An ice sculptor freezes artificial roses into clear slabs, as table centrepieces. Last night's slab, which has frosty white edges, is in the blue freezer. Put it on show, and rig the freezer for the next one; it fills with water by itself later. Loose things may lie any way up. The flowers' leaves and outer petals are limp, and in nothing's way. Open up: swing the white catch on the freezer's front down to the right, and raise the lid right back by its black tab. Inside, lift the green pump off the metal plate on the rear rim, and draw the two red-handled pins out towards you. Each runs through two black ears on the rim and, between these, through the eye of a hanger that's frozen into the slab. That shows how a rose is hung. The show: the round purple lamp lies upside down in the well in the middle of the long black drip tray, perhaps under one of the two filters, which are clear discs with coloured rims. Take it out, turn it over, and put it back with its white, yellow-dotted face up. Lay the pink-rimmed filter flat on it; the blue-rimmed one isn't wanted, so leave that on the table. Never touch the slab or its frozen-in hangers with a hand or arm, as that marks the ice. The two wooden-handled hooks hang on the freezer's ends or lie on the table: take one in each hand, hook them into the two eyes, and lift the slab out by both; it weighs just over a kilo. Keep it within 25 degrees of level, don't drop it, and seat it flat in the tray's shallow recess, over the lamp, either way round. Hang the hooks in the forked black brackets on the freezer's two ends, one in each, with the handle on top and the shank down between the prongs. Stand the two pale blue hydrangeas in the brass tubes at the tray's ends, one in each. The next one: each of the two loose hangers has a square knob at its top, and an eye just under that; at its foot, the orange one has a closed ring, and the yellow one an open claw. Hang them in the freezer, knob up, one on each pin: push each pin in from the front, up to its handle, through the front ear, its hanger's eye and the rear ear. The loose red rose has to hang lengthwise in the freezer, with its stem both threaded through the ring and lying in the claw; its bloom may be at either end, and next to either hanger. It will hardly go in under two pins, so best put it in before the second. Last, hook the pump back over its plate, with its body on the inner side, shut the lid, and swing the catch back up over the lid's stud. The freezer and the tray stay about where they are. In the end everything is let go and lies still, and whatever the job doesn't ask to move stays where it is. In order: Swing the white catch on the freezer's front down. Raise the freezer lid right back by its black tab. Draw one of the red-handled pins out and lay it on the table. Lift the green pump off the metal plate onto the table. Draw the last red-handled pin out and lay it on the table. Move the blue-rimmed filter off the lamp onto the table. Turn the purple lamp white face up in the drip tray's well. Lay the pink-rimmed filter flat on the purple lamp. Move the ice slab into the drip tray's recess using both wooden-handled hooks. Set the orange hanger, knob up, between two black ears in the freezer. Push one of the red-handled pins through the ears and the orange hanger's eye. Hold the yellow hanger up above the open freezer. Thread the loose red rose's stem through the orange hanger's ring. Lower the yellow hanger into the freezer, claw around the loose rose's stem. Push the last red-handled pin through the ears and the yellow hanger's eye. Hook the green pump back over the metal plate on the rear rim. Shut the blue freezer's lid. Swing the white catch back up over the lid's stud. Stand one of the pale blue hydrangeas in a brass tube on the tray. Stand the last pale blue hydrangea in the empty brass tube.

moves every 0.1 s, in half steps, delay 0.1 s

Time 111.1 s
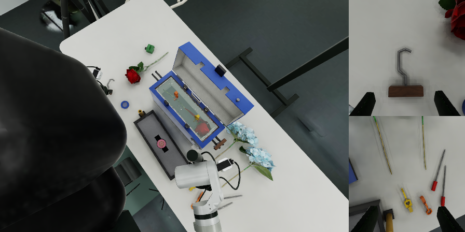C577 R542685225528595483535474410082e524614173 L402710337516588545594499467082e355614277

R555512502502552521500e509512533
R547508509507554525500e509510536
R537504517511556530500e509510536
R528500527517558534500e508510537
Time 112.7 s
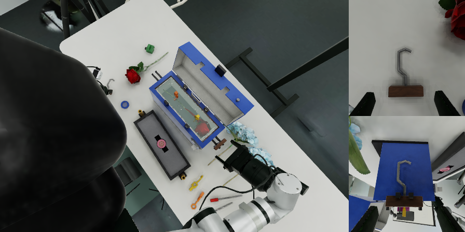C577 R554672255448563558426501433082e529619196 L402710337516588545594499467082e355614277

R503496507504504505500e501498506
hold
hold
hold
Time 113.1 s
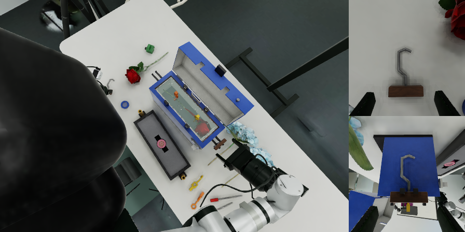C577 R555672256448560560425500434082e529618197 L402710337516588545594499467082e355614277

hold
R494508505 L500512500
R487516511 L501522498
R484518513 L501528498
R485520511 L503526500
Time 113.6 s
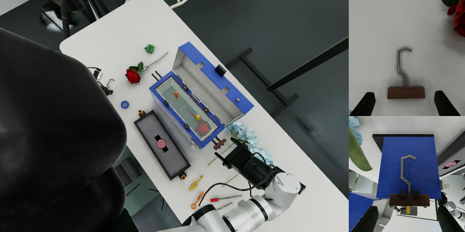C577 R553674258448560560425501434082e528620198 L402714337516588545594499467082e357616277

R487518511 L503524500
R487516511 L503524500
R487516511 L501522498e504508515
R487514511e499502494 L501522498e500508517
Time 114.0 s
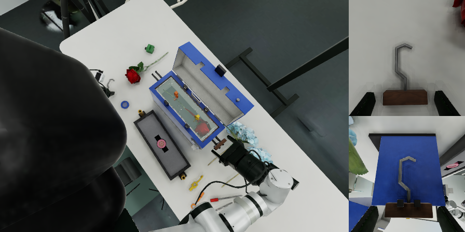C577 R551676260448560560425501434082e527621198 L402718337516588545595499468082e358619278

R492510504500500500470e500498493 L500514500500504500471
R499506494498500499470 L500504500500502500471
R503502495498502499482 L500500500500500500481
R502502497498502499489 L501500498500500500490
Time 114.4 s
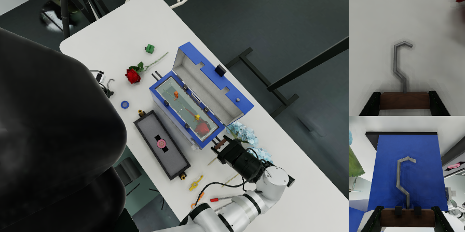C577 R549677262448560560425501434064e527621198 L402720337517588545594499466064e358619279

R502502497500500500490 L501502498500500500490
R502502497499500502490 L501500498500500500490
R506494492 L501492498
R509486487 L500484500
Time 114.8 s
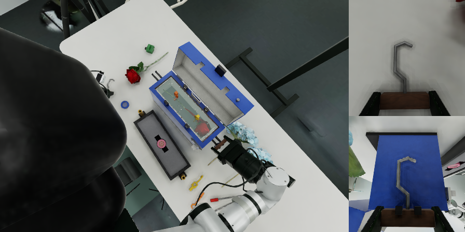C577 R549677261447560560425500434064e527621198 L402719337516588545594500467064e358619279

R514488483 L500482500
R517496483 L500486500
R515498486 L500488500
R513496489 L500490500
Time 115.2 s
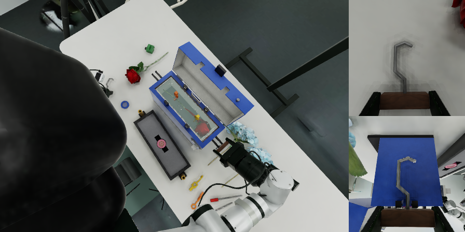C577 R551676258447560560425500434064e528620198 L402717337517588545594499467064e357617279

R511496491 L500490500
R511494491 L502490501
R510492490e508488489 L502492501
R509492491e506488487 L500492500
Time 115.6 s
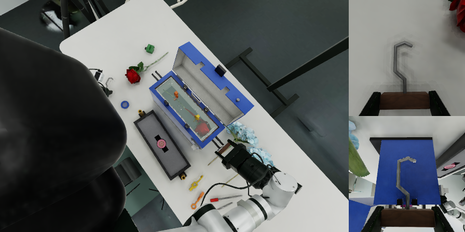C577 R553675257447560560425500434064e529618198 L403715337517588545594499467064e356616279

R510498490 L500492500e492492511
R509496494 L499494502e492492511
R506496495 L500496500
R509488491 L500490500
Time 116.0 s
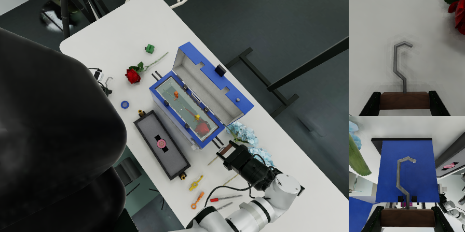C577 R554675256447560560425500434064e531616197 L402714337517588545594499467064e355615280

R511478488 L502482501
R511482491 L500486500
R506492495 L500494500
R502498497
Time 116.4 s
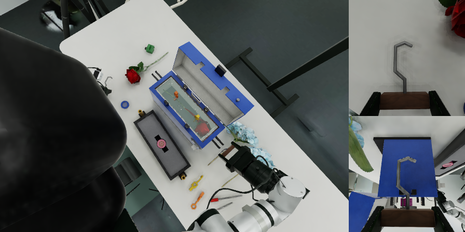C577 R556672254447560560425500434064e531615196 L402712336517588545594499467064e354614280

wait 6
L504498505498496499490e499500504
L514492518497486493490e501506513
L533482536496474482490e507514522
L550472550493464475490e510520531
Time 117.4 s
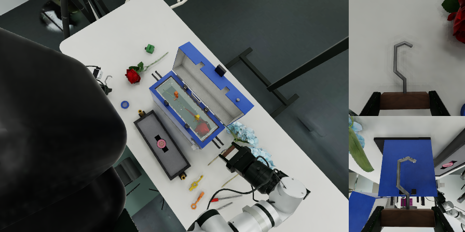C577 R556672254447560560425500434064e531615196 L404711339516588545596495474064e354615282

L566464559489454470490e514526542
L584452562484450464490e517530552
L597440557478448458490e521530557
L609426550474448457490e525528562
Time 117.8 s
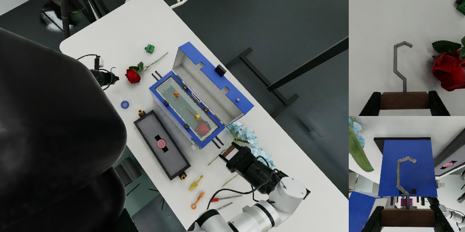C577 R556672254447560560425500434064e531615196 L420701350523589540594469516064e358620292

L617416536470450456490e530528565
L621402522465456456490e534526566
L617394507463462459490e537522565
L609388494462468463490e538518564
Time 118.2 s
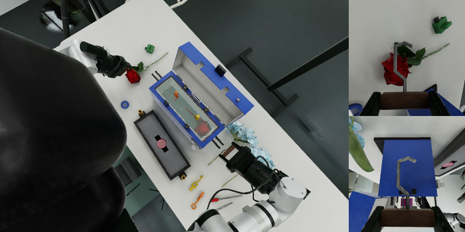C577 R556672254447560560425500434064e531615196 L443683354538589526569454556064e364625305

L595388479462478468490e538512561
L580392471464484475490e536508557
L563400466469488481490e535506551
L549412466473494486490e532502545
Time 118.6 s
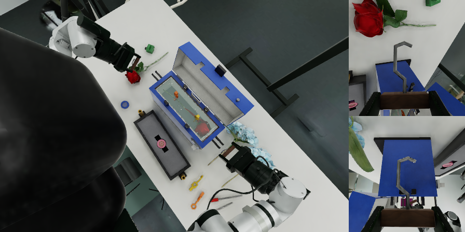C577 R556672254447560560425500434064e531615196 L459662348551585508552462576064e371627316

L532428469480498491490e526500536
L521446478487498494490e519500525
L512468486492498497490e512500514
L506488495e505500506
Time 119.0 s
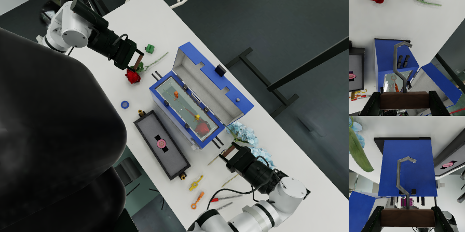C577 R556672254447560560425500434064e531615196 L464651342555584499549468581064e375627322

L503496500
hold
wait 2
L519502487491504496490e512506504
L563506452472516488490e545520512
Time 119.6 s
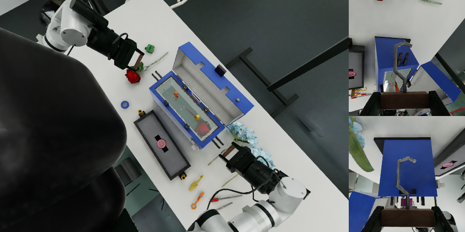C577 R556672254447560560425500434064e531615196 L465650341556583497550470581064e379628323

L611502409449530481490e586534524
L637486376437540478490e617534529
L634468367436542479490e625526527
L608460383447538485490e611512523
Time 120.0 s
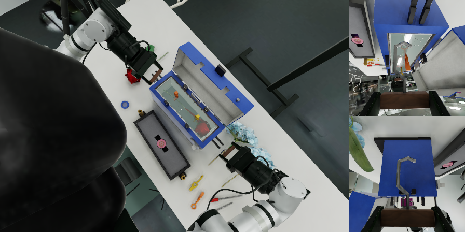C577 R556672254447560560425500434064e531615196 L489648319560564451567494574064e394633327

L566470424467526491490e576504514
L528488468487512498490e535500505
L507500493
hold
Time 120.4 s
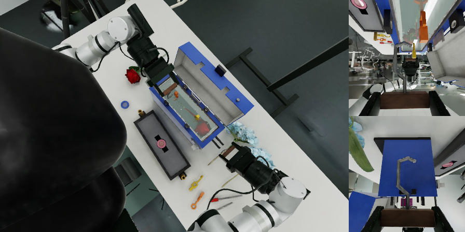C577 R556672254447560560425500434064e531615196 L497644309555553436575501566064e406634330

hold
hold
R504484501e500498493
R512442501499502502490e506488482
R517396500498504503490e510476468
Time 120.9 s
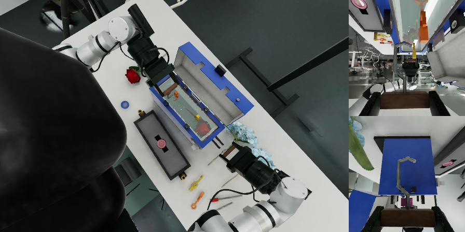C577 R556669254447560560425499434064e532614195 L498644309555553436575501566064e406634330

R516374494496504502490e514468463
R509384487494502501490e513468468
R504422488496500499490e509476480
R502468494e505488493
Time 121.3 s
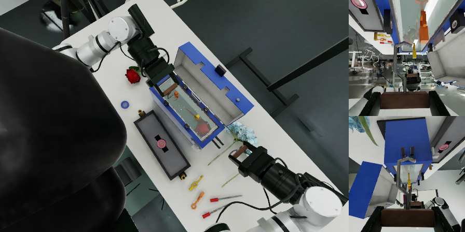C577 R558645253447561559423494436064e534609188 L498644309555553436575501566064e406634330

R501494498
hold
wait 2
R487508525497498500490e498508513
R452522589496496499490e489532539
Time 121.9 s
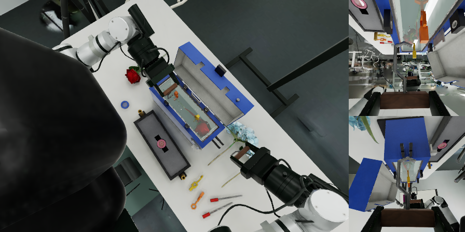C577 R558645253447562558423494437064e533611190 L498644309555553436575501566064e406634330

R406524664501494496490e476556571
R368504701509492494490e465566591
R362478689515494496490e461556590
R397470628514496498490e469536564
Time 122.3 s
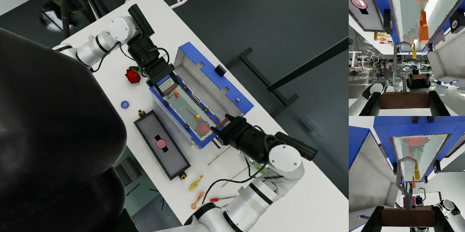C577 R537646288448562559424497435064e529619201 L498644309555553436575501566064e406634330

R451480556508496499490e486514530
R488494514
hold
hold
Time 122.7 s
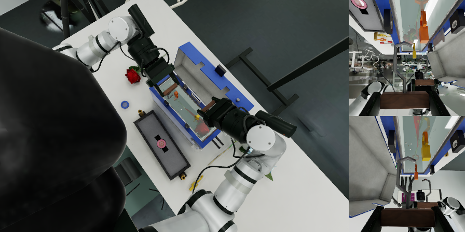C577 R531644295448561560425500434064e526622207 L498644309555553436575501566064e406634330

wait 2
R496510502 L502512501
R493522503 L503522502
R494522498 L502520504
R494524498 L502522504
R496528499 L502528504
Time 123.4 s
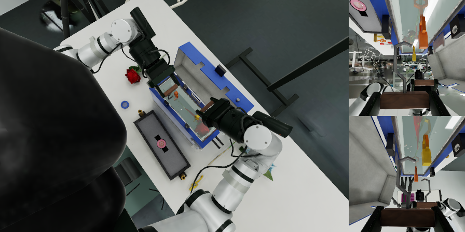C577 R530647295448560560425501434064e525623207 L498648310555553436576501565064e406634329

R494522498 L500522503
R497522498 L500520503
R498526499 L500524503502498501490
R493528495 L504526505
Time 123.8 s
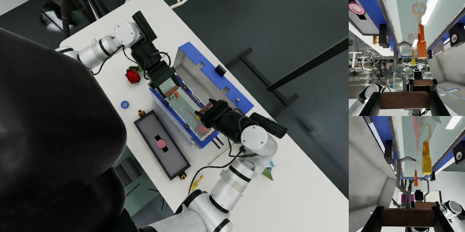C577 R529652295448560560425501434064e524625206 L499652310555554436575501566064e407635328

R489522492 L507522507
R486512488 L514510512
R485504487 L515502513
R491502489 L510500510
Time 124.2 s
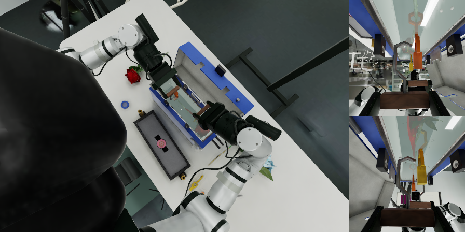C577 R527654293447560560425501434064e522626205 L501655312555554436575501566064e408635328

R494500488 L509498509
R493498490 L509496509
R493498490 L509496509
R493494490 L507494510
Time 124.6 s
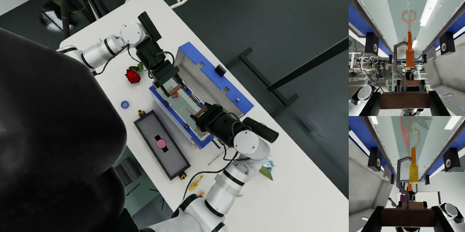C577 R525654292447560560425501434064e521627203 L503654313555554436575501566064e410634329

R493490490 L507488510
R496484492 L504482508
R501480496 L501478506
R501474498 L502472501
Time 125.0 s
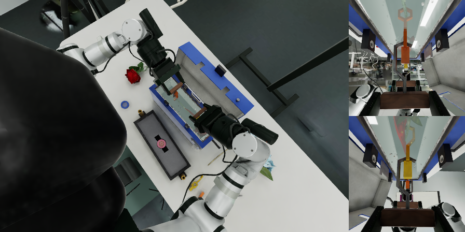C577 R524652290447561560425500434064e521627201 L503652314555554436575502566064e411634330

R504470501 L503468502
R503478502 L503478502
R503488502 L502486504
R503492502 L502492501
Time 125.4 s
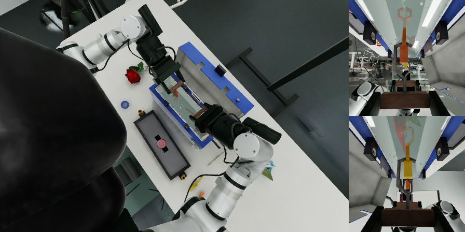C577 R524649290447561559425500434064e522626201 L503649314554554436575502566064e412633331

R503492502 L502492501
R502494501 L502492501
R502494501 L502492501
R502494501 L500492503
R502494501 L500496503
R502494501
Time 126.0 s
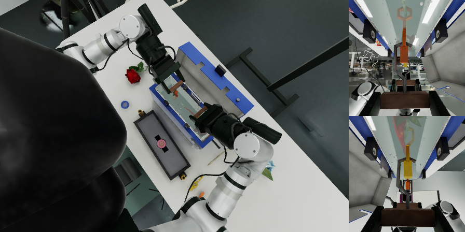C577 R524649290447561559425500434064e522626201 L503648314555554436575502566064e412633331

R502494501
R502496501
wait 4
R502486501 L500488500
R502476501 L500476500
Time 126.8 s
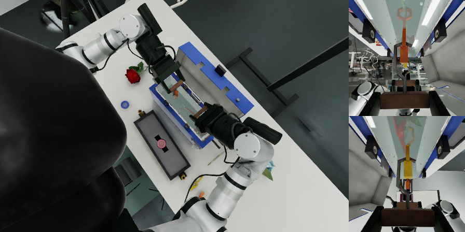C577 R524647290447560560425500434064e523626201 L503648314555554436575502566064e412633332

R501470498 L503468500
R501470498 L503468500
R500480500 L501478498
R500480500 L500480500
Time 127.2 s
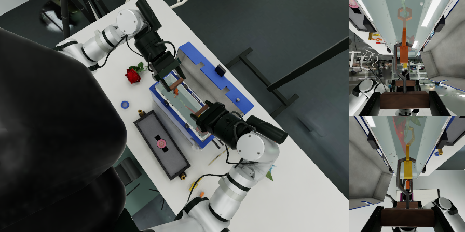C577 R524642290448560560425500434064e524625201 L503643315555554436575501566064e413632333

R498474499 L500474500
R500468500e518480496 L503468500
R503470500e519478494 L501470498
R501478498 L501476498
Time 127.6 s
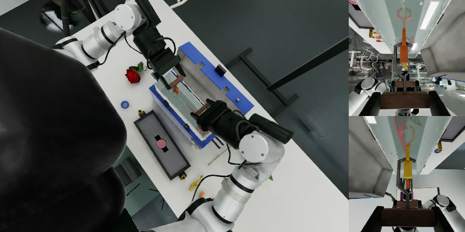C577 R524637290447560560425500434064e526622201 L503638315555554436575502566064e413630335

R500478500 L500476500
R500474500 L500472500
R500468500 L500468500
R500468500 L503470500
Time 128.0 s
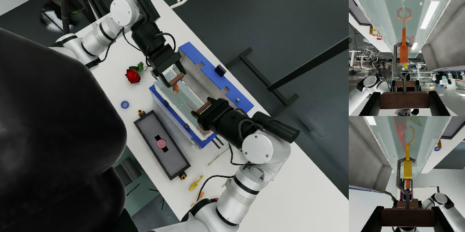C577 R524631290447560560425500434064e528620201 L503632314555554436575502566064e415629337

R500476500 L503476500
R502476501e516478494 L501474498
R500474500e519476494 L500472500
R501470498 L501468498
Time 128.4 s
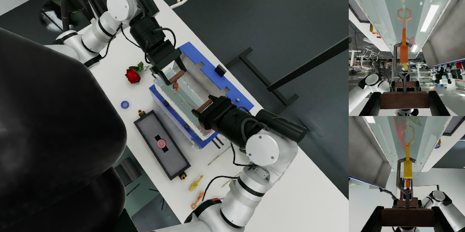C577 R524626290447560560425500434064e531617201 L503627314555554436575502566064e416627339

R500472500 L500470500e501482520
R500476500 L500476500e497482518
R500478497 L500478497
R497476493 L499474494
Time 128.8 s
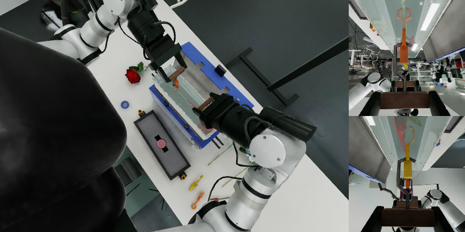C577 R524621290447560560425500434064e533614201 L503622314555554436575502566064e417624342

R496474492 L497470493
R496480495e511482488 L498476496
R491492489e506488477 L493488490
R485500480498502499490 L488494482
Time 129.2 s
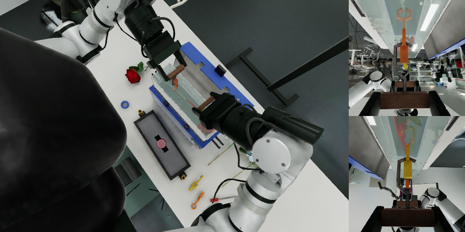C577 R523617289447560560425501434064e534612200 L503618313555554436575501566064e417623343

R481504475 L485498477500502500490e483498503
R483502476500504500490 L486498478e483498503
R488502482 L489502485
R488504482 L487502484500502500490
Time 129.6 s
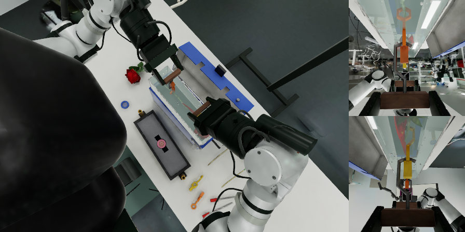C577 R519617284449561561424501435064e533612194 L499617309554554436576501565064e414623343

R485504480 L485500480
R483502476 L485500477
R483502476499504502490 L485500477498502499490
R488502482 L488500482
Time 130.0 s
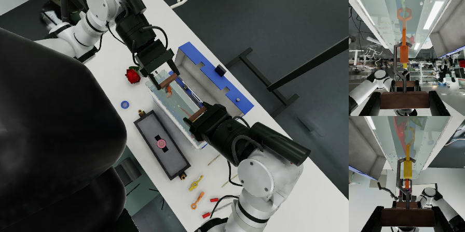C577 R516617280449561561423501436064e532613190 L497617305554554435577501564064e413624342

R487504481 L488498482
R486502478 L486498478500502500490
R483502476 L485500477
R483504476500504500490 L483502476
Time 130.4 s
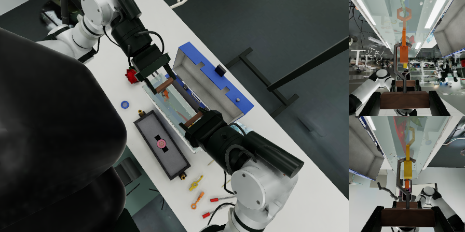C577 R513617276449561561423500436064e530614186 L494617301553554434578501563064e411625341

R488504482 L487502481
R488504482 L488500482500502500490
R485502480 L488500479
R483504476499504502490 L485500477
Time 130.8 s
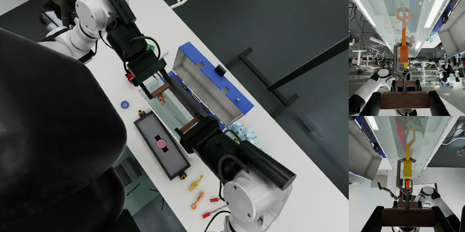C577 R510617272450561562422501437064e528615181 L491617297552554434578501562064e409626340

R485502477 L483502476500502500490
R487504481 L487500481
R488506482 L488504482
R486506478 L488508479498502499490
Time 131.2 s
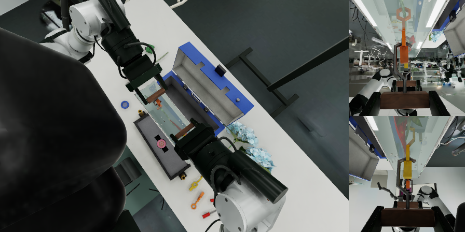C577 R507617268451560563421500438064e525615176 L487617293551554433579501561064e407627339

R483506476500504500490 L485510477
R482508477 L485508477
R487508484 L490506483
R492514487 L493512485
